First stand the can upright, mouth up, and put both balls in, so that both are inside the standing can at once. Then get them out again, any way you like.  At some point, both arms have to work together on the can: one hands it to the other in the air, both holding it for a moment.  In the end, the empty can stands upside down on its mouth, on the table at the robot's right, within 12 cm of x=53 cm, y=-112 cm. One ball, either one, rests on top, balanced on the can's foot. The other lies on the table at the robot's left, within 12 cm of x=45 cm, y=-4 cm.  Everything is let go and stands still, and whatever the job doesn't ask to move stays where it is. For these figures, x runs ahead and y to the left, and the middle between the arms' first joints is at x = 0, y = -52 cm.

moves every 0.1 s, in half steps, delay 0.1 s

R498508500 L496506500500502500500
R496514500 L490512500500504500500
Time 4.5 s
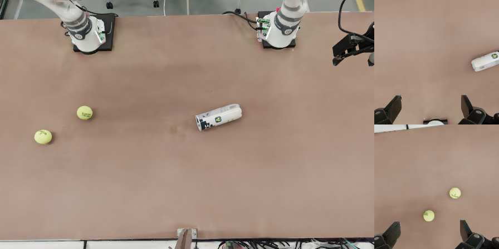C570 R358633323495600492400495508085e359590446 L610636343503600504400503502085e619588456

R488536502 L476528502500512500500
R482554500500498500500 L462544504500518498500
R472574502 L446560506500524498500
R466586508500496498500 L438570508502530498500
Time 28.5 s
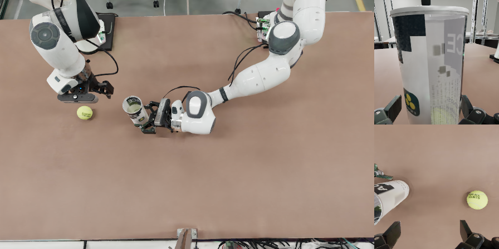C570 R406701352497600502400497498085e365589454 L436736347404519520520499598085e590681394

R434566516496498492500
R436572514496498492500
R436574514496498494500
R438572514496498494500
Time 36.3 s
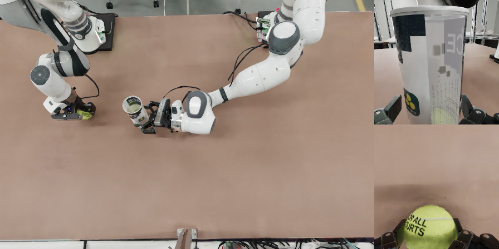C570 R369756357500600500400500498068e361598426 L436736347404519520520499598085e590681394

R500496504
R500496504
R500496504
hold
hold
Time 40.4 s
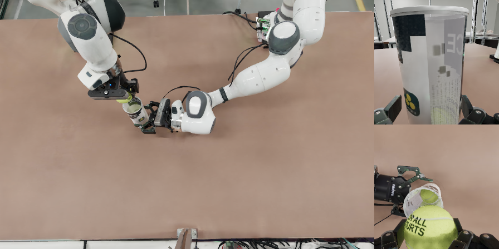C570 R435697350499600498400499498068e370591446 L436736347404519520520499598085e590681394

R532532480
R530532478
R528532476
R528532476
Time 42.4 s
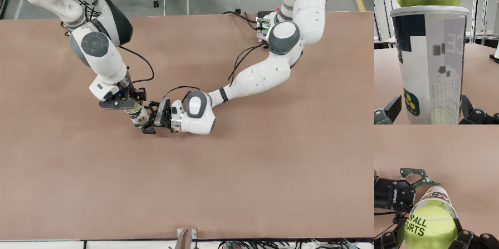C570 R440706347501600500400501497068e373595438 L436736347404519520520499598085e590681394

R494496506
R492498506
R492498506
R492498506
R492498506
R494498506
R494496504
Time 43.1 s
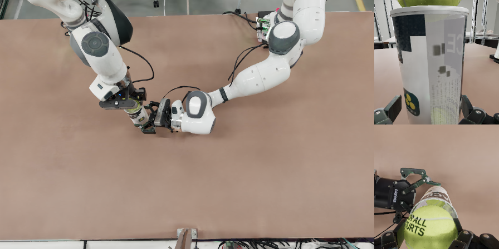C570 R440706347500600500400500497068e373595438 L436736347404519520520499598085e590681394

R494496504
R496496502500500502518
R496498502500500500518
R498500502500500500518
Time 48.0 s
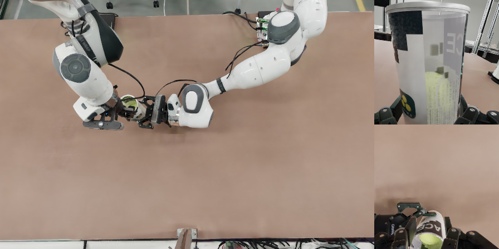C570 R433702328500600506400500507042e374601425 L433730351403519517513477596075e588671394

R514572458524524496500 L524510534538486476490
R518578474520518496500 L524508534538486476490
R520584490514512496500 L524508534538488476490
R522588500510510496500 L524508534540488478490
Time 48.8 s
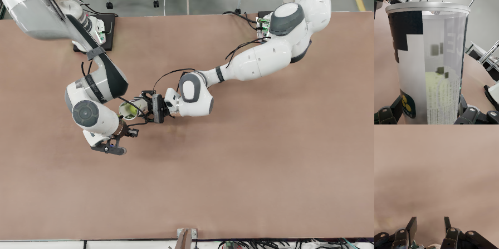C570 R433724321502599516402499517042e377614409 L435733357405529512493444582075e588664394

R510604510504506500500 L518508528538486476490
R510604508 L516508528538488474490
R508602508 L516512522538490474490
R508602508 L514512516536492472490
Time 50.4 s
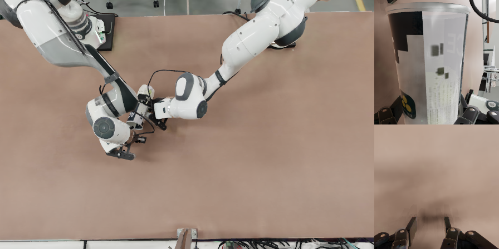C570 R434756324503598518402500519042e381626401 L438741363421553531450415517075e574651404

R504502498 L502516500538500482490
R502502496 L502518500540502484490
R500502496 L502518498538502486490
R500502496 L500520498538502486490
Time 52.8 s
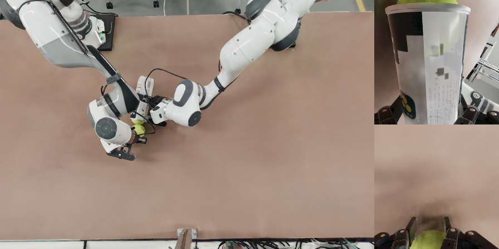C570 R435757324503598518402499520042e382627400 L438744376428546551440422486075e572658404

L532486542
L528486538
L528486536
L526488532
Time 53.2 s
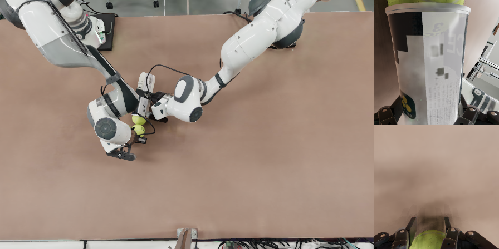C570 R435757324503598518402499520042e382627400 L440744381428546552439422486075e574654404

L526488532
L528490532
L526490528
L526490522
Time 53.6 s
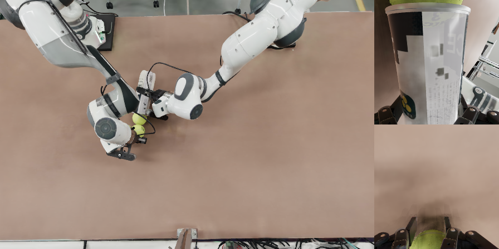C570 R435757324503598518402499520042e382627400 L440744384428546552440422486075e574652404

L526488518
L524488514
L524488514
L524494520
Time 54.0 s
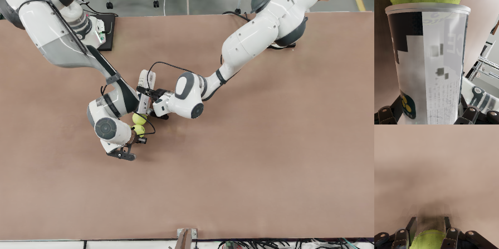C570 R435757324503598518402499520042e382627400 L440743384427546551440421486075e575651404

L524506530
L520518536502504496490
L512524534504504496490
L506522526
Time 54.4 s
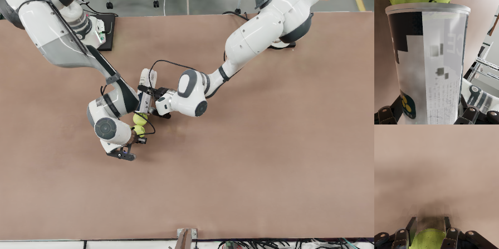C570 R435757324503598518402499520042e382627400 L443740383426546549441420486075e578646404

L500516516
L496508506
L494504500
L492502496
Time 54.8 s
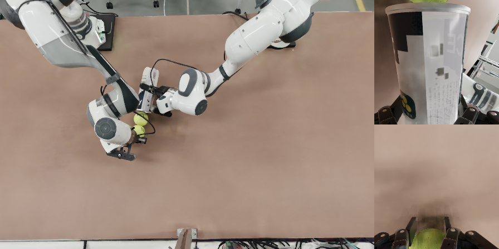C570 R435757324503598518402499520042e382627400 L444742387427546551440421486075e578646404

L492502496
L492502496
L492502496
L492502496
L494502498
L494502500
L496500500
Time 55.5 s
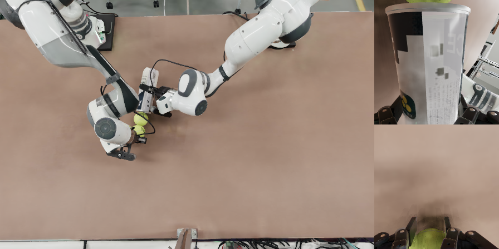C570 R435757324503598518402499520042e382627400 L444742386427546550440421486075e577647403

hold
hold
hold
hold
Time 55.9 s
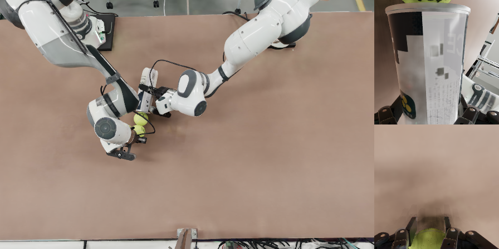C570 R435757324503598518402499520042e382627400 L443742386427545551441421485075e577648403

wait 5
R500492496 L504494502
R500486494 L504486504
R498464490 L504466504500498498490
R498446486 L504448504502498498490
R494424484 L504436500508492498490
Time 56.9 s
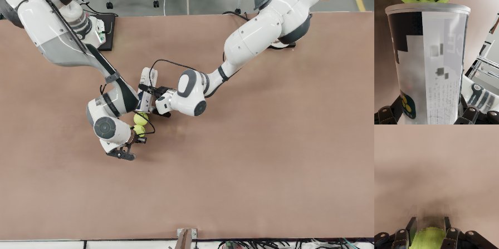C570 R435755324503598517402499520042e381626401 L442741386427545551441421485075e577647404

R494408480 L506430494514486496490
R490402484500500498540 L510438488520480496490
R490400488500500498540 L514450482526476496490
R488402494500500498540 L514460480528472494490
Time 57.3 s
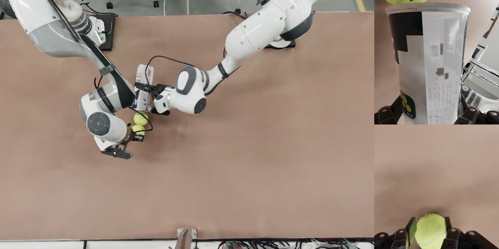C570 R434742322503598517402499520049e380620405 L440732384424542549442423475075e578644404

R486404502502500500530 L512466476530470494490
R486404506502500500518 L510468476530470494490
R486404510502500500507 L508466476530470494490
R486406510 L508466476532470492490
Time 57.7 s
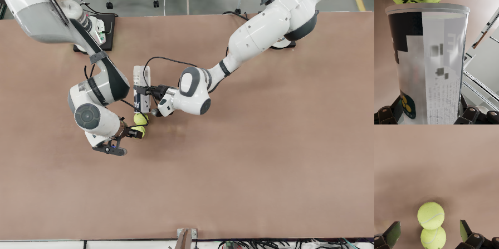C570 R432727323503598517402499520085e378614410 L440727379418535544446429455075e581643403

R486406512500500498500 L508464476532468492490
R486412520496502494500 L508464476530468492490
R486416528490502492500 L508464476530468492490
R482424546484504486500 L510466478530470492490
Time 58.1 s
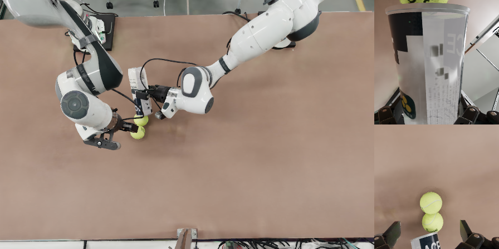C570 R431713325504599516402501520085e376608416 L438723374412530537453439436075e582642402

R482430558476506482500 L512466478530470492490
R480434568470506478500 L512468476530470492490
R475436578466508478500 L512468476530470490490
R473436582464508478500 L512468476532470490490
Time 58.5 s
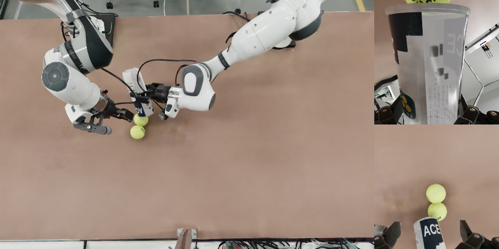C570 R431703330513599509403511521085e372599427 L437719370408526529461450423075e584641402

R473436582464508478500 L512468478532470490490
R473434580464508478500 L512468480530472492490
R473432576462508480500 L514472482526474492490
R478432574462508480500 L516478488520480492490
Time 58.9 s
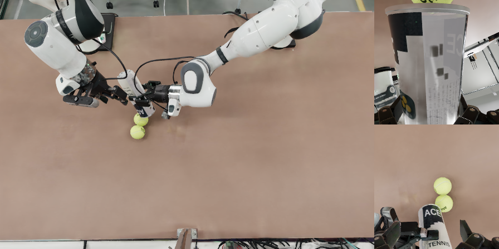C570 R429693343527596491407529522085e366590453 L436714364405524518474466410075e585639402

R482432574464508480500 L516484494516484492490
R489440580468506482500 L518490500510490494490
R495446580474504486500 L518496504504494494490
R498460556480504492500 L520498506502496494490
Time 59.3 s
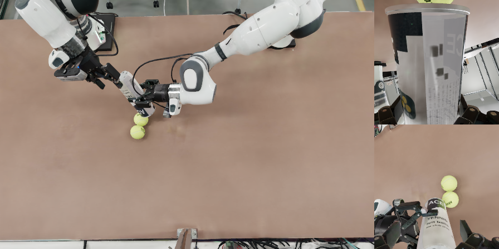C570 R427685355536590476411541520085e361589475 L435711362404523514480473406075e585638402

R504468550486502496500 L520498508500498494490
R508476542490502496500 L520498508500498494490
R514480540494502496500 L520498508500498494490
R516480530494502498500 L518496508
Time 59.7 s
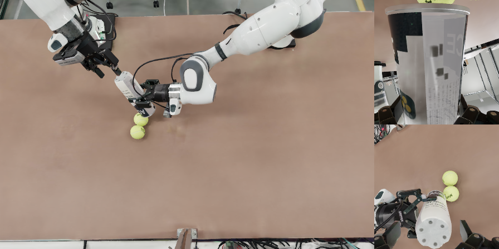C570 R426683364538588471412544518085e358591487 L435711362404524513480474405075e585638402

R516478526 L514496506
R518478522496504498500 L508496504
R518478520498504498500
R518478518498504496500
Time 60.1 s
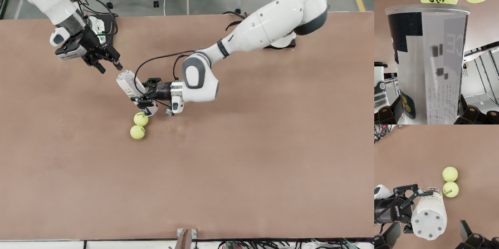C570 R427682369538588470412544516085e356592493 L438711363404526513480474405075e587635403

R516478518 L496502498
R516480516 L494502498
R516480516 L494502498
R516478516 L494502498
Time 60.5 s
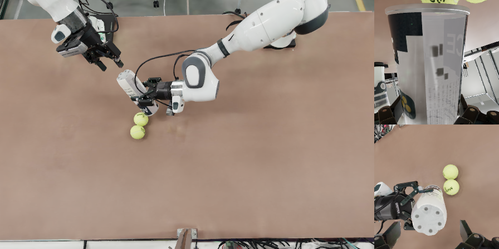C570 R428682372539587470412544516085e355593495 L438711364404526513480474405075e587634403

R516478512 L494502498
R514478508 L494502498
R514480504 L494502498
R514480502 L494502498
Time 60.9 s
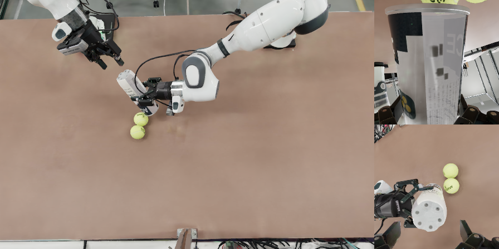C570 R428682373539587470412545516085e354594497 L438711364404526513480474405075e587634403

R512482502 L494502498
R510486500 L494502498
R506490498 L496502496
R504494496 L496502496
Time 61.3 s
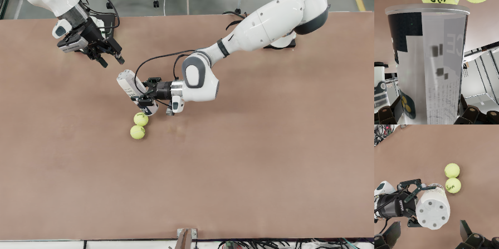C570 R429680374539587469413546517085e354595498 L438711364404526513480474405075e587634403

R504496496 L496500494
R502498496 L496500496
R500500494 L498498496
R500502494 L498500498
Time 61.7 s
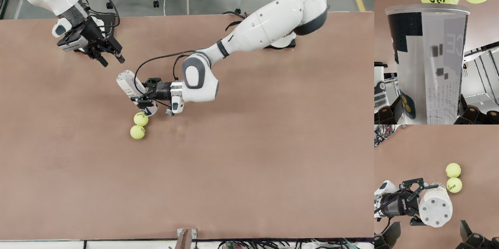C570 R430679374539586469413546517085e354595498 L438711363404526513481475405075e587635403

R498504494
R498504496
R498504496
R498504496
R498504494
R498504494
R500510494
R504516492
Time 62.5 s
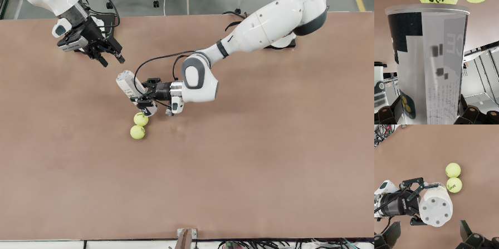C570 R430680374539587469413546518085e354595498 L438711363404526512481475405075e586635403

R512534488498500500500
R518550480
R528564474494500498500
R534570476494500498500
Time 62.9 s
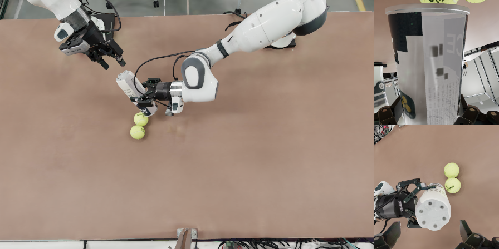C570 R430682373539587470413545519085e355594496 L438711363404526512481475405075e586635403

R534568480494498498500
R524550488494496498500
R520538490494496498500
R518526492494496498500
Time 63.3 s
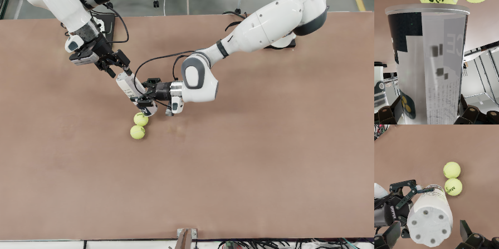C570 R434693369538587469413545520085e358590484 L438711363404526512481475405075e586635403

R518520492494496498500
R520516492494496498500
R520516492494496498500
R518512492494496498500
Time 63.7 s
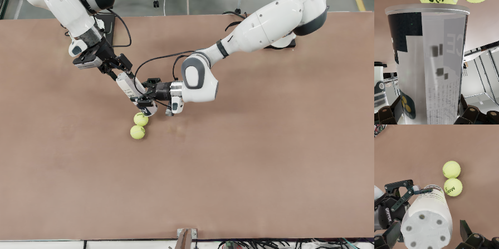C570 R435696368538587469413545520085e360589480 L438711363404526512481475405075e586635403

R518514492494496498500
R518514492494496498500
R516514494494496498500
R514508496494498498500
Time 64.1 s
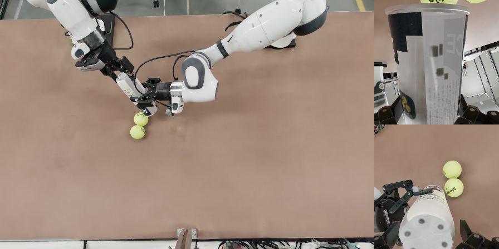C570 R436698367538587469413545520085e361589477 L438711363404526512481475405075e586635403

R512504498494498498500
R510500498492498498500
R510498500492498498500
R508496500494496498500
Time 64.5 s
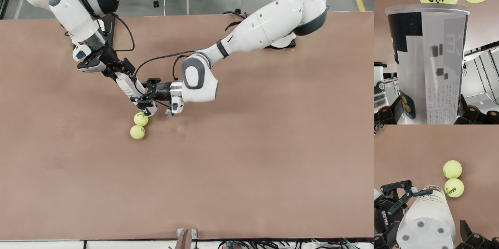C570 R437700367538587469413545520085e362588475 L438711363404526512481474405075e586635403

R506500502494496498500
hold
hold
R494504502
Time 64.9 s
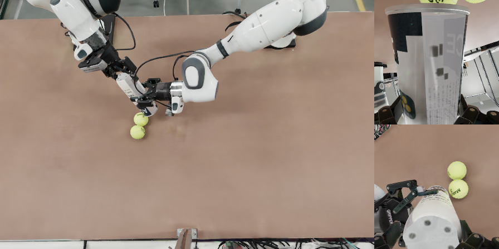C570 R439699366540586467413547517085e362588475 L438711363404526512481474405075e586635403

R492504504
R492502504
R494500502
R496498502
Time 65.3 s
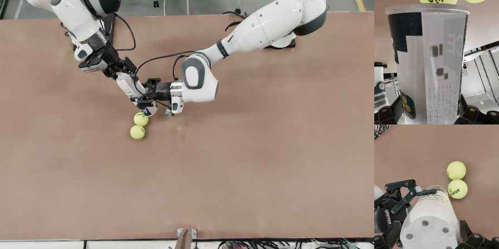C570 R438700367539586467413546517085e362588474 L438711363404526513481474405075e586635403

R498496502
R500496502
R500496502500500500460
R500496502500500500460
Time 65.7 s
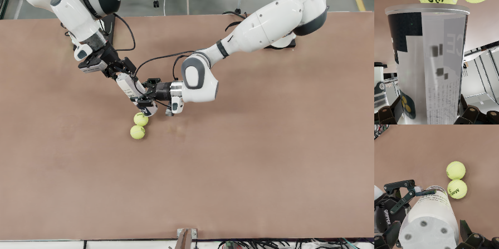C570 R438700367539586467413546517085e362588474 L438711363404526513481474405075e586635403

R498496502500500500460
R498496502500500500460
R498496502500500500460
R498496502500500500460
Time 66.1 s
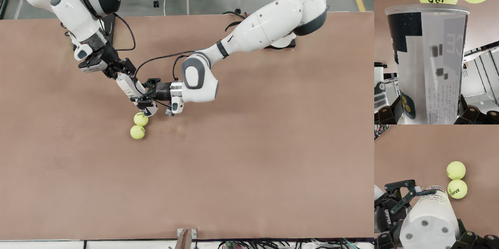C570 R438700367539586467413546517074e362588474 L438711363404526513481474405075e586635403

R498496502
R498496502
R498496502
R498496502
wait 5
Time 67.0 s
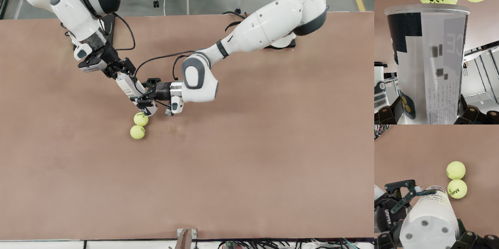C570 R438700367540586467413546517074e361588475 L437711363404525513480474405075e586635403

hold
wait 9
L502502498500500500514
L504502498500500500510
L504502498500500500510
